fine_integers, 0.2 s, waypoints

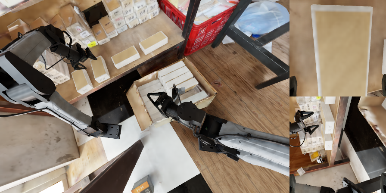R 169 21 135, 47 82 -33, -17 -29 -94, 98. L 404 459 107, 24 -13 -96, 50 -83 24, 98. Camera 54 -10 567, 29 17 -94, 10 -98 -15
16939,2118,13527,-18602,5018,-3456,9768,40444,45948,10720,28167,8022,2955,9778

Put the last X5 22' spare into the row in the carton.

17227,1645,13960,-18136,5269,-3825,9820,40804,45150,10449,27694,7940,3043,9820
